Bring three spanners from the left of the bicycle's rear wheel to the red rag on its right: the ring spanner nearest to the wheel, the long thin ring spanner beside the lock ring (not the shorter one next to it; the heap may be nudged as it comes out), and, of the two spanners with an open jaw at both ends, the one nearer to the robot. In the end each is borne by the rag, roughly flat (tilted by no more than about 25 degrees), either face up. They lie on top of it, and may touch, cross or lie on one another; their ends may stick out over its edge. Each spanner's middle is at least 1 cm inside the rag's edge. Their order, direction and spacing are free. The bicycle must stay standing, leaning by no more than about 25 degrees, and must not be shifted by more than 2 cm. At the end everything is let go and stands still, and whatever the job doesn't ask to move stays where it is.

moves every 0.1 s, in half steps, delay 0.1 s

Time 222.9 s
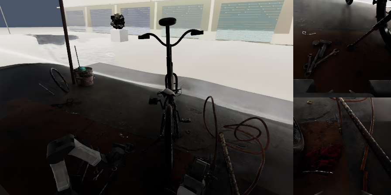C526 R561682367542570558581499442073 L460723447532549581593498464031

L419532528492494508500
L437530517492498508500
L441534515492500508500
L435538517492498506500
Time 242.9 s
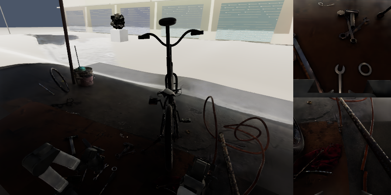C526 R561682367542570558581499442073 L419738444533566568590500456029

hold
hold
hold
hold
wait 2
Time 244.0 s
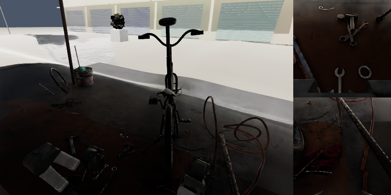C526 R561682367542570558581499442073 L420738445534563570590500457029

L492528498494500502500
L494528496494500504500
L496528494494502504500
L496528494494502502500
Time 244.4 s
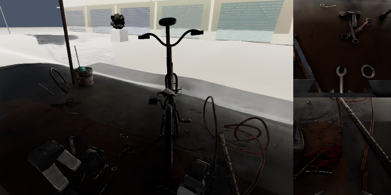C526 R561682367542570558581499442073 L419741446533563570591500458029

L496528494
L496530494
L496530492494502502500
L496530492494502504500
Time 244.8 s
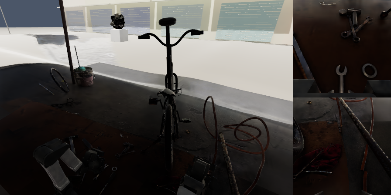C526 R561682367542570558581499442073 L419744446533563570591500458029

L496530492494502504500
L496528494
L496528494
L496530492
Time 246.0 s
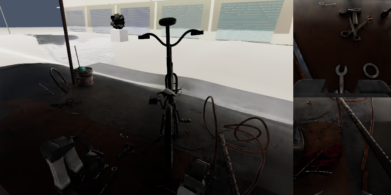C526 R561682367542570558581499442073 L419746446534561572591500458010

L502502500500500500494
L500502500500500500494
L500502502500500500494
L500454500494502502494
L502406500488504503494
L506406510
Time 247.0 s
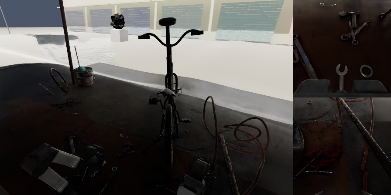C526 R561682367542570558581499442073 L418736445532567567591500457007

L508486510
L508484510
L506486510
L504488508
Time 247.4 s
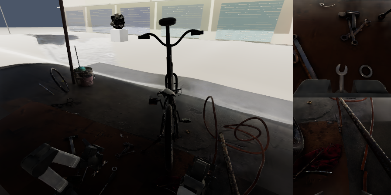C526 R561682367542570558581499442073 L419735446532567567590500457007

L502494504
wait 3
L526498495502506498494
L551498488502512498494
L575500481502518498494
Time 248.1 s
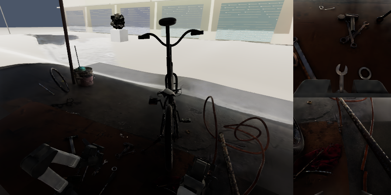C526 R561682367542570558581499442073 L421734446535565568589499455007

L583504476502520498494
L571508477500514498494
L569508477500512498494
L573508477500512498494
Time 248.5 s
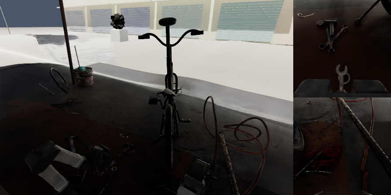C526 R561682367542570558581499442073 L434733443546563563582498442007

L581508476500514498494
L551510482500508500494
L551510482500508500494
L559510481502510500494
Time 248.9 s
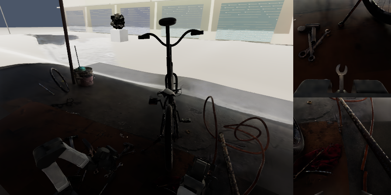C526 R561682367542570558581499442073 L446733439553561559575498434007

L579510475502516500494
L553508482500510500494
L553510482500510500494
L561512479500512500494
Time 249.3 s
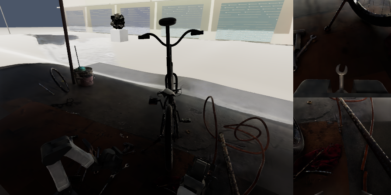C526 R561682367542570558581499442073 L458732437559559554569498427007

L579512472500518500494
L555512478500512500494
L555512478500512500494
L563514473500516500494
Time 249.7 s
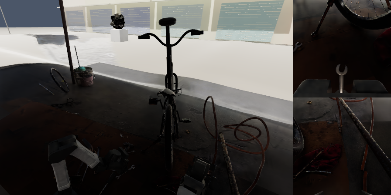C526 R561682367542570558581499442073 L468732434564558550562498422007

L582516466500522500494
L557514473500516500494
L557514473502518502494
L563516469502520502494
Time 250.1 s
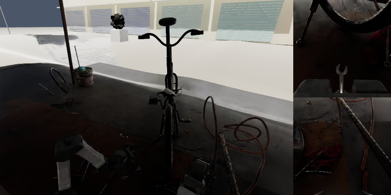C526 R561682367542570558581499442073 L479731432570556545555497417007

L582518464502524502494
L557520469500518502494
L555520468500520502494
L561522469500520502494
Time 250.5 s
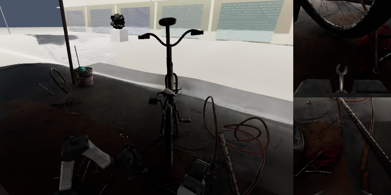C526 R561682367542570558581499442073 L490731429574554539548498412007

L580522464502526502494
L556524464500520504494
L556526466500520504494
L562530467500520506494
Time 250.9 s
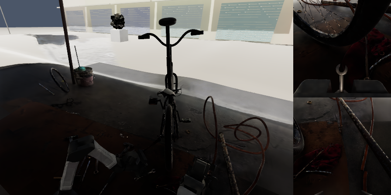C526 R561682367542570558581499442073 L501730427579552533539498408007

L578532465500522506494
L554530466500518506494
L555530472500516504494
L559534481500514506494
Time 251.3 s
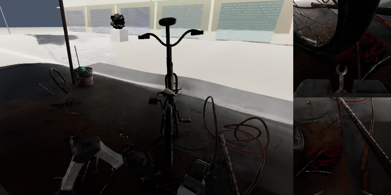C526 R561682367542570558581499442073 L513730425582551526531499405007

L567538483500512506494
L553538480500512506494
L539548480498508506494
L527556483498506506494
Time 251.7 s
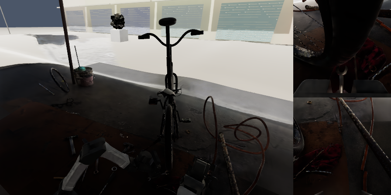C526 R561682367542570558581499442073 L523731425583550523527500404007

L521560487498504506494
L517556487498504506494
L515550487498504506494
L513544487
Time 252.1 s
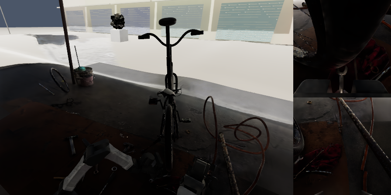C526 R561682367542570558581499442073 L526736425583552522526499403007

L513542487
L511546486
L511548486
L507546484
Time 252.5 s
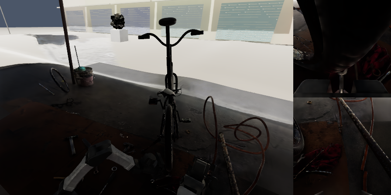C526 R561682367542570558581499442073 L528737426583551522526499403007

L503540484
L501536482
L501532482
L501532484
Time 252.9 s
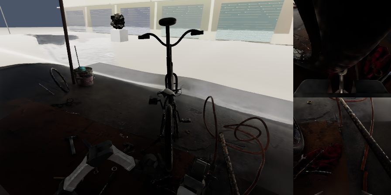C526 R561682367542570558581499442073 L529739426583552522526499403007

L501532484
L499530484
L499520488
L500508494
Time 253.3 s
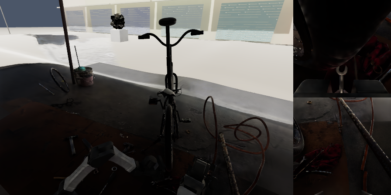C526 R561682367542570558581499442073 L529742424582553520525499403007

hold
hold
hold
L498502502500498500516
L498502502500498500516
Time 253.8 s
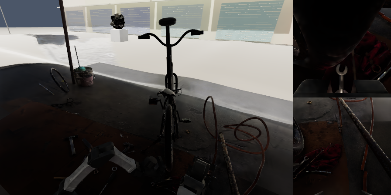C526 R561682367542570558581499442073 L529743424582553520524499403007

L498502500500498500515
L496504500
L496504500
L496504500
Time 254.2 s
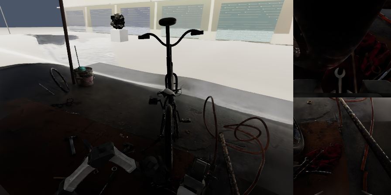C526 R561682367542570558581499442073 L530742424583553520524499403023

L496504500
L494482498
L492460498
L470438493
L454410488
L437402483502500492507
L431414483502500492507
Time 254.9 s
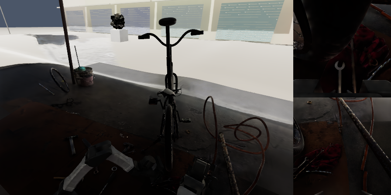C526 R561682367542570558581499442073 L523739422580556520524499403024

L429442483502500494500
L445468488
L450474490
L456470492
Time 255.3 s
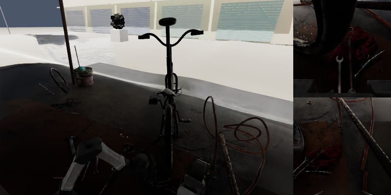C526 R561682367542570558581499442073 L514733419581555520524499403030

L458464494
L466460496502500494500
L472464497502500494500
L474468499
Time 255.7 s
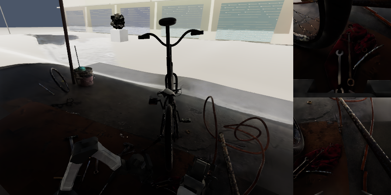C526 R561682367542570558581499442073 L508732418581555520524499403030

L476472499
L476472499
L476470499
L478470499
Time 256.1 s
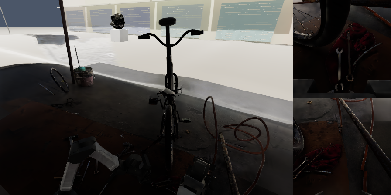C526 R561682367542570558581499442073 L505731417581555520524499403030

L484472501
L490474504
L492476504
L492478502
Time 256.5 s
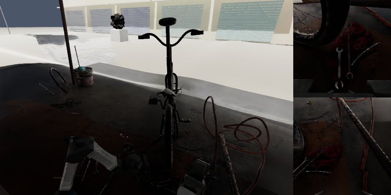C526 R561682367542570558581499442073 L504730416581555520524499403030

L492478502
L492478502
L496480502
L498486502
L498496502
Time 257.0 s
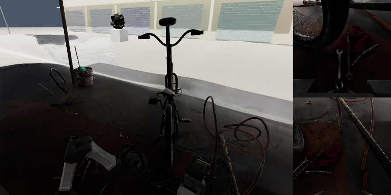C526 R561682367542570558581499442073 L503727416582553520524499403030

L496502500
hold
hold
hold
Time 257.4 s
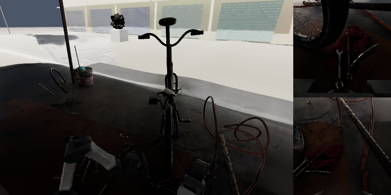C526 R561682367542570558581499442073 L503727416582553520524500403030

hold
hold
hold
hold
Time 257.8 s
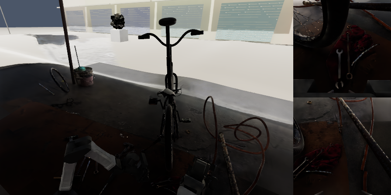C526 R561682367542570558581499442073 L503727416582553520524500403030

hold
hold
hold
hold
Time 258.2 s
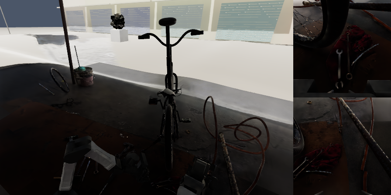C526 R561682367542570558581499442073 L503727416582553520524500403030

hold
hold
hold
